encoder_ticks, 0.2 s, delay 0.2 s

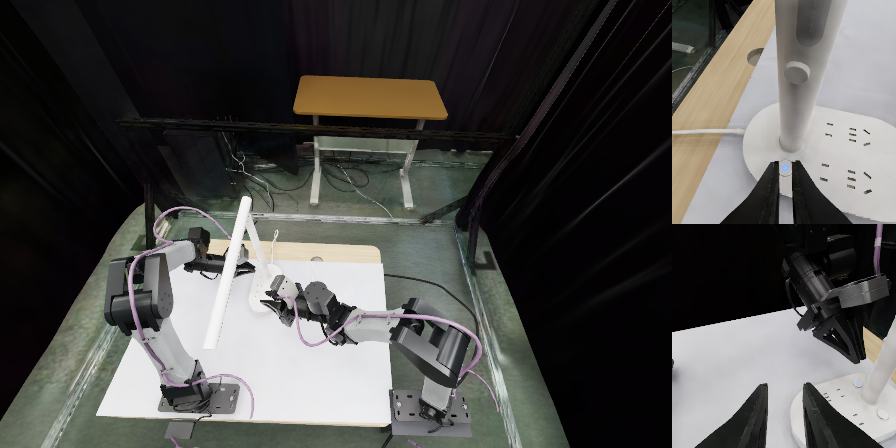R joints 59 105 49 44 -15 0, 223 147 175, 26 94 -20, 96 -28 -5, 22. L joints 11 111 66 -42 55 84, 361 240 86, 20 -80 -57, -97 -25 2, 7. Camera -87 -34 904, 62 0 -78, 3 -100 3
2718,3238,2605,2547,1877,2048,22,2174,3308,2800,1574,2676,3003,7

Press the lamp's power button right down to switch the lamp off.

2752,3157,2585,2614,1813,2062,15,2167,3316,2792,1610,2679,2986,7
